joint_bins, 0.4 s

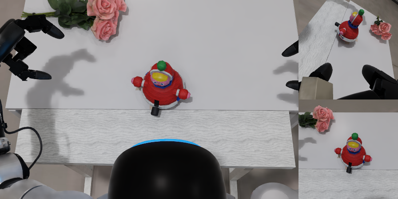R joints -80 -89 115 25 57 -52 -9, 299 -251 202, 13 83 -55, 89 14 43, 49, tips -12 47 129, -16 105 126, -48 36 55. L joints -37 57 7 23 -13 -3 -47, 327 227 251, -15 -86 -48, 95 -26 18, 73, tips 25 41 125, 23 126 131, 51 47 52. Camera -1 2 845, 35 5 -93, -1 -100 -6

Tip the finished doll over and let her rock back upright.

128 128 128 128 128 128 128 145 128 128 128 128 128 128 128 128 128 128 160 142 125 136 104 116 209 128 128 128 128 128 128 128 128 128
